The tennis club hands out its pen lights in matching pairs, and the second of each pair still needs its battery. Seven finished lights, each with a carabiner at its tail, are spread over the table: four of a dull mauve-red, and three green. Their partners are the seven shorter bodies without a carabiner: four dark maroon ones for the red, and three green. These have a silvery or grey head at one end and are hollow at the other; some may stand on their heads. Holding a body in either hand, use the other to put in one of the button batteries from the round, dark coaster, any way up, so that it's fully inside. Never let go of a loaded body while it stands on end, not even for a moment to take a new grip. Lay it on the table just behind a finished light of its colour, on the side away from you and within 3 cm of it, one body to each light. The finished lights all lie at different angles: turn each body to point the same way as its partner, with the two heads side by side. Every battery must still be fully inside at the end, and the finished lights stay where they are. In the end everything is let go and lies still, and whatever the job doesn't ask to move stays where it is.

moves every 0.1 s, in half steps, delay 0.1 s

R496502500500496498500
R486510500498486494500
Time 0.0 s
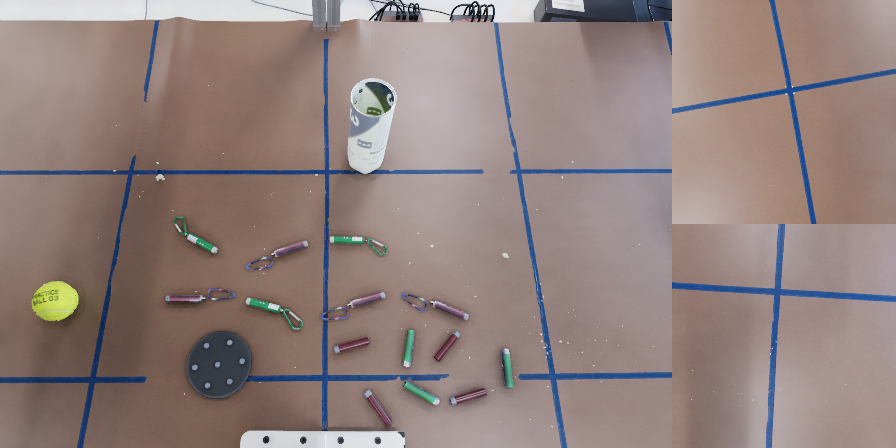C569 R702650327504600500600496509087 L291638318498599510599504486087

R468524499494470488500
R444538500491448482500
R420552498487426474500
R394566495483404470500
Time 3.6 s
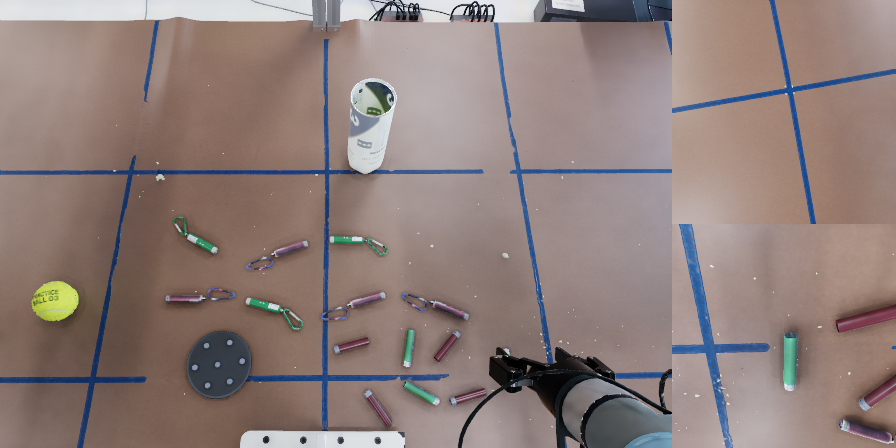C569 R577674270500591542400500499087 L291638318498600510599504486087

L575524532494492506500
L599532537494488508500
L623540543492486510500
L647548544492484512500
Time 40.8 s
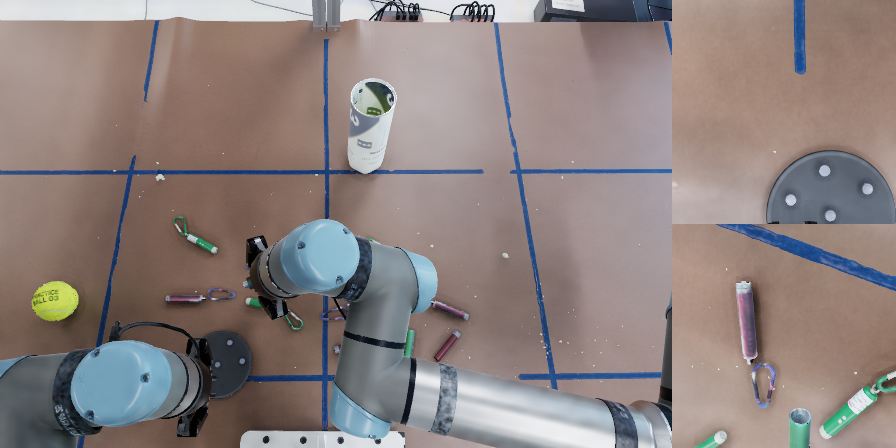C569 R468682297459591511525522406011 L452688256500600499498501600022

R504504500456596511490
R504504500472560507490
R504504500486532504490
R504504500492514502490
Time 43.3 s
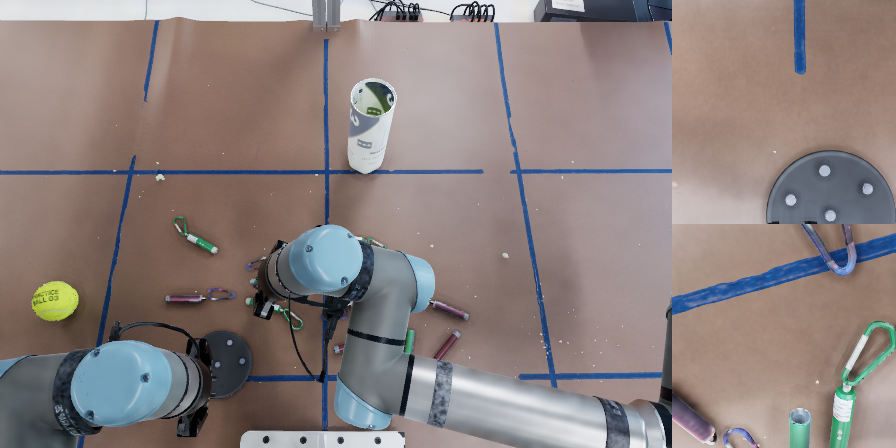C569 R469692299459591510476500403011 L452688256500600499498501600022

R496520496
R494518496
R494516496500498500490
R494514496
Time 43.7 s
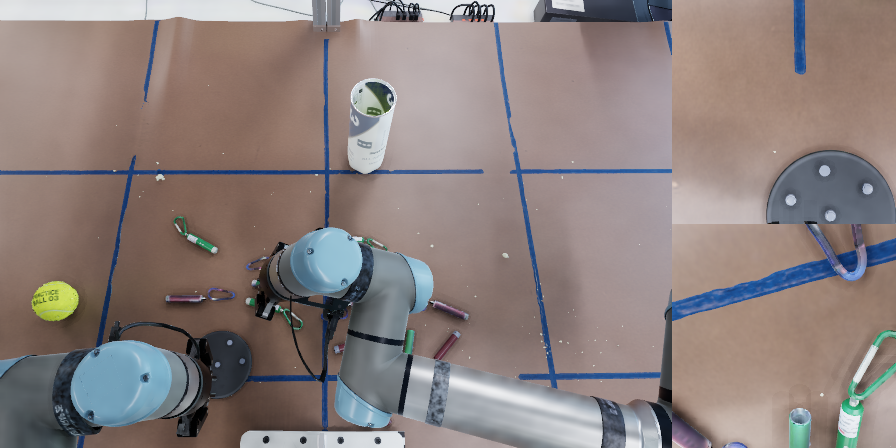C569 R469694299459591510476500403011 L452688256500600499498501600022

R494512496
R496508496
R496506494
R496502494500500500514
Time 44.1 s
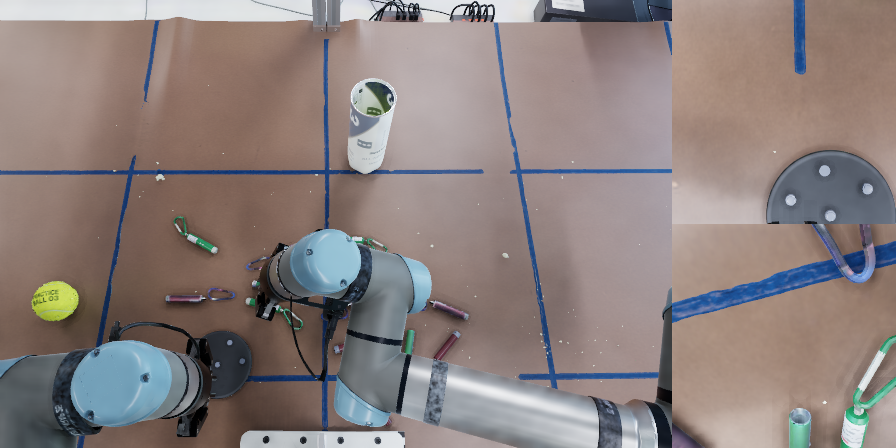C569 R469696299459591510477500403011 L452688256500600499498501600022

R496502494
R498502494
R498502494
R498502496
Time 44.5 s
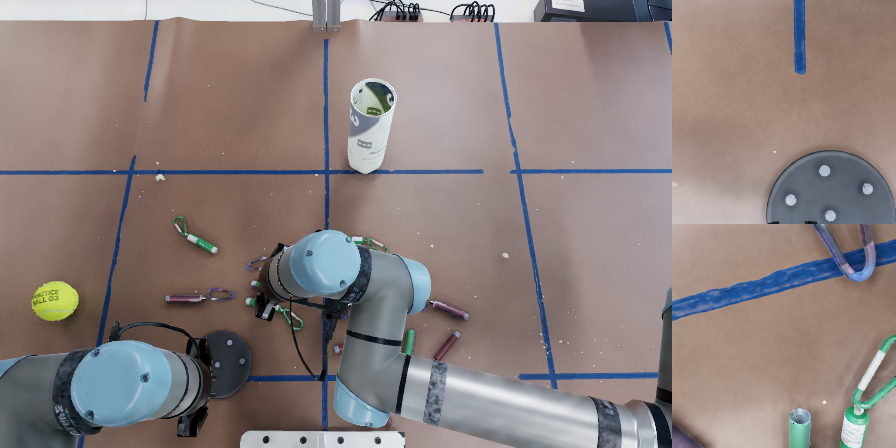C569 R469696299459591510477500403019 L452688256500600499498501600022

R498500496500500502490
R498500498500500502490
R498498498500500502490
hold
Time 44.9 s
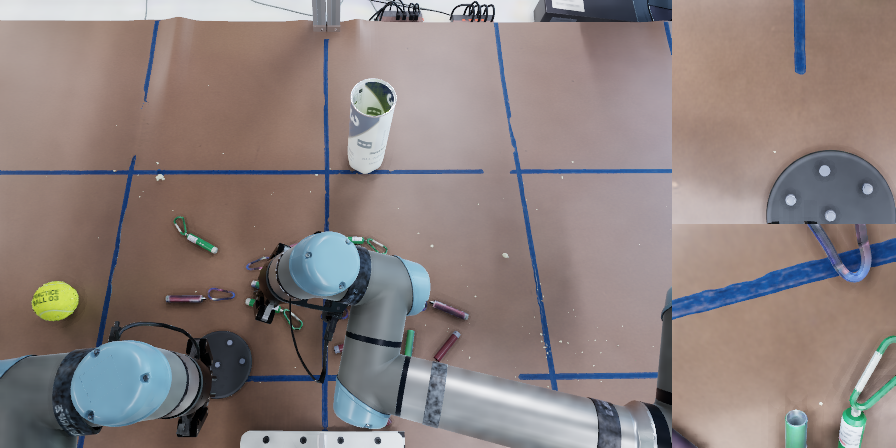C569 R469696298459591510477500403020 L452688256500600499498501600022

hold
hold
hold
hold
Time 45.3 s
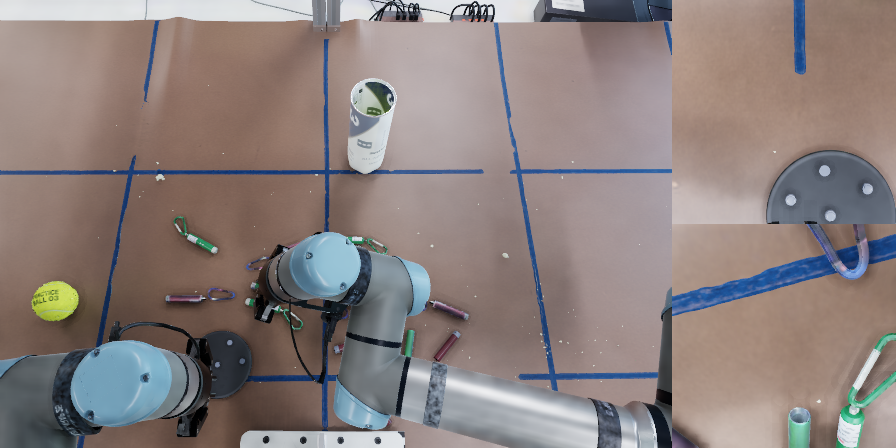C569 R469696298459591510477500403015 L452688256500600499498501600022

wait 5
R500498502
R500486502
R500474502
R500464502
R500456502
R500454502
R500452502
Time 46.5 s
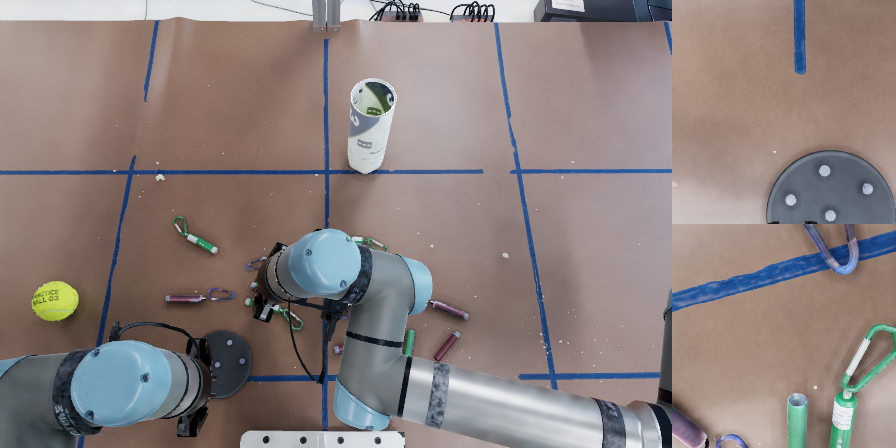C569 R469691298459591510477500403015 L452688256500600499498501600022

R502464502
R502474502
R502486502
R502492502
